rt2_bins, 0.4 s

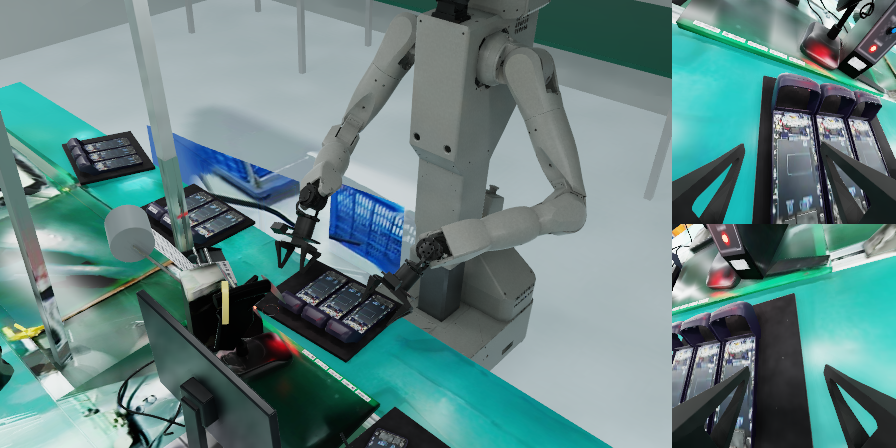R 701 -50 34, 68 24 -69, 1 -95 -32, 89. L 682 254 41, 75 -20 -63, 3 -94 33, 90. Base. Camera 1766 1148 1276, -60 -57 -56, -69 72 0

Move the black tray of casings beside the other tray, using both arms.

0 137 134 127 133 124 128 3 137 128 125 124 123 128 2 128 128 128
